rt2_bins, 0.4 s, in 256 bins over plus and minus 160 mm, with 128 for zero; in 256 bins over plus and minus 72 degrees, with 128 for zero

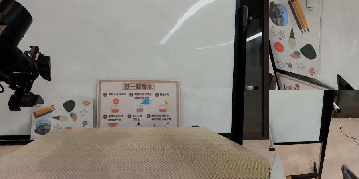R 242 -320 120, 98 -5 -17, -5 -100 3, 82. L 374 247 114, 89 5 -46, 46 2 89, 69. Camera -27 -6 115, 100 0 -1, 0 -100 -1

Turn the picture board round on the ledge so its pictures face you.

0 128 128 128 128 128 128 0 111 125 129 129 128 127 0
